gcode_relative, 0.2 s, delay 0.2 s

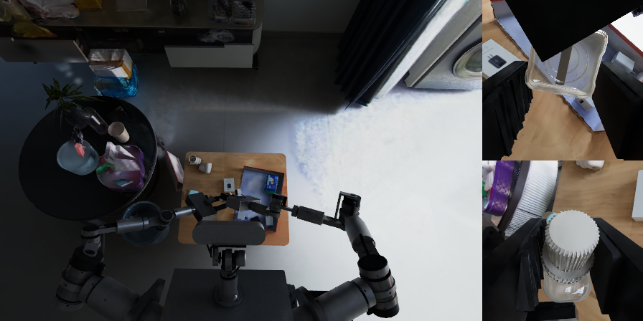R 388 41 164, 38 72 -58, 23 -69 -69, 26. L 362 60 145, 34 -74 -58, -77 -57 29, 43. Camera 63 -20 1529, 35 -1 -94, 2 -100 1

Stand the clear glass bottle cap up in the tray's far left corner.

T1 G91 G1 X2.4 Y-0.6 Z12.0 A0.0 B0.0 C0.0 S0.0
T2 G91 G1 X-1.5 Y11.3 Z12.5 A-0.1 B-0.1 C0.0 S54.2
